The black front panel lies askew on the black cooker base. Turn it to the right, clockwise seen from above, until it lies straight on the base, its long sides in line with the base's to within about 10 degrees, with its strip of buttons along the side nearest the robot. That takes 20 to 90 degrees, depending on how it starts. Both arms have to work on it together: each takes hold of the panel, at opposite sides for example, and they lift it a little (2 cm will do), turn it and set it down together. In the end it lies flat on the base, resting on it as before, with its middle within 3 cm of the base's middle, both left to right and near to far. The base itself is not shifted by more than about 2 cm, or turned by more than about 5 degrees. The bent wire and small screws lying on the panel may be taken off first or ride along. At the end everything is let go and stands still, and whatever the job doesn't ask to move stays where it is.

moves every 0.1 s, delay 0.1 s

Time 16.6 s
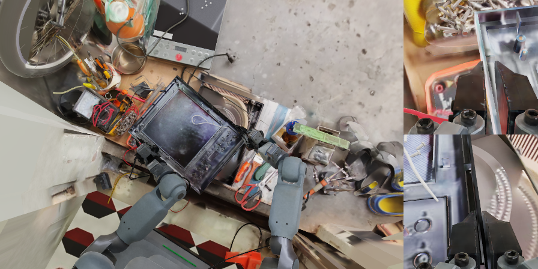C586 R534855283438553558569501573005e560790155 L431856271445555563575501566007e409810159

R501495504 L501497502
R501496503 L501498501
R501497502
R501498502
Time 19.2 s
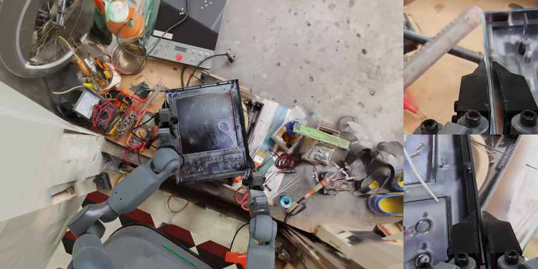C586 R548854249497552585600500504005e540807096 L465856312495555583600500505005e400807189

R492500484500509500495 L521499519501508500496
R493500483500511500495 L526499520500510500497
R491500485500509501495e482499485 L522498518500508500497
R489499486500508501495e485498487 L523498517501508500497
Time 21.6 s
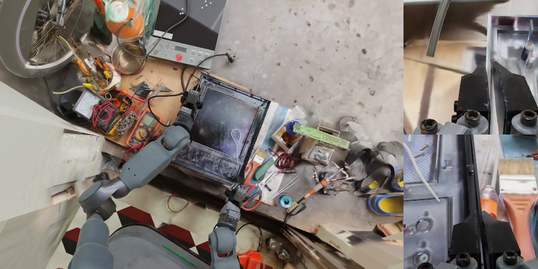C586 R543861235533552579592499462004e526807086 L497861328527554580595500468005e410802209

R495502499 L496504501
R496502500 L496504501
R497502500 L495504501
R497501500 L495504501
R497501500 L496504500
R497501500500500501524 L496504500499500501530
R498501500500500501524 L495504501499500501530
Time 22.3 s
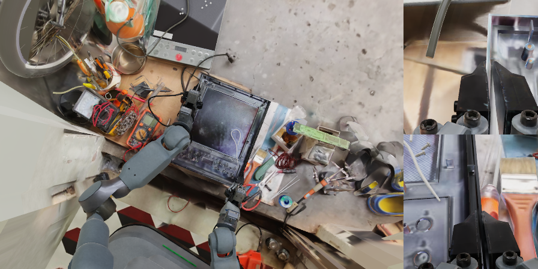C586 R542861235532551579593499463007e526807086 L497862328527554580595500468010e410802209

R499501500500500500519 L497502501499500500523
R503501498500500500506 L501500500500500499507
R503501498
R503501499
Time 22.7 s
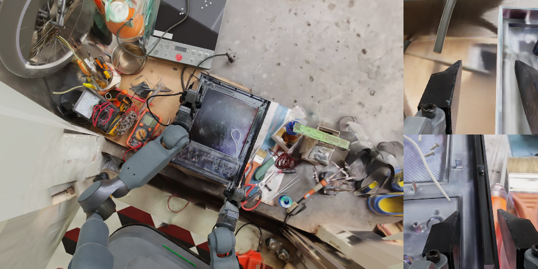C586 R541861235531551580593500464027e526807086 L495862329526555580595500469033e410802209

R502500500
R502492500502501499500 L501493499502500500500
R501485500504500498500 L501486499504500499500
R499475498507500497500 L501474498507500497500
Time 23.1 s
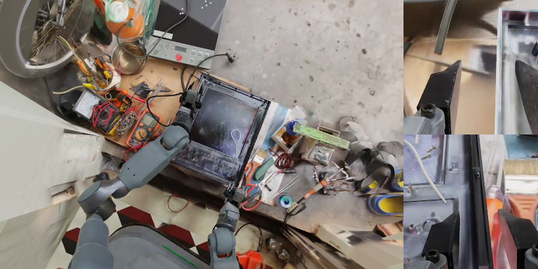C586 R542858235533549581593500463027e526806084 L496860329527552581595500469034e408802208

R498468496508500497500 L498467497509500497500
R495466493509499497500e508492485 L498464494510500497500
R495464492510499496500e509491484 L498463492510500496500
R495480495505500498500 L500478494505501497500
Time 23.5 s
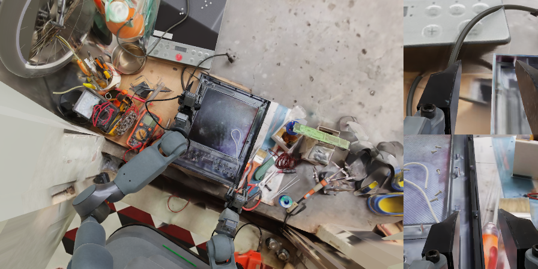C586 R542846233535538586593500463027e528804080 L495848327528541587595500469034e405803205

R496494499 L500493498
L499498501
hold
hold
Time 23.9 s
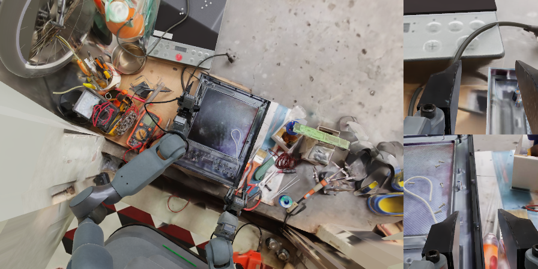C586 R541843232535535587593500462027e528803078 L495845326529539587595500468034e402802204

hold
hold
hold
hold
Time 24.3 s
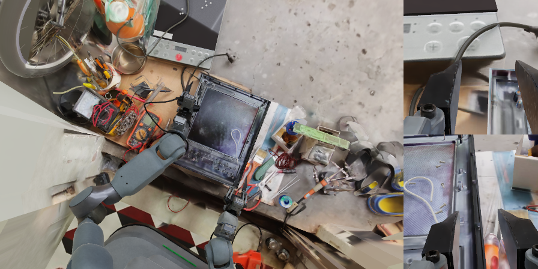C586 R541843232535535587593500463027e528803078 L495845326529538587595499468034e402802204

hold
hold
hold
hold
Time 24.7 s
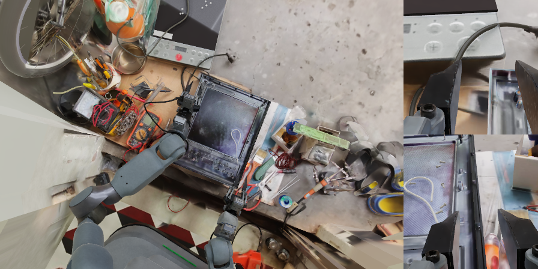C586 R541843232535535587593500463027e528803078 L495845326529538587595499468034e402802204

hold
hold
hold
hold
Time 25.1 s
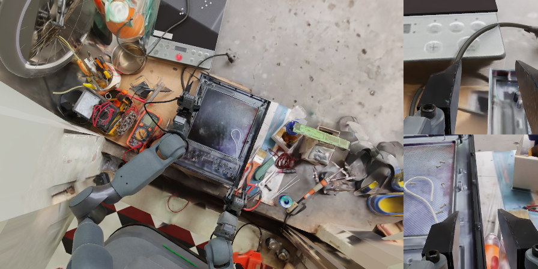C586 R541843232535535587593500463027e528803078 L495845326529538587595499468034e402802204

done
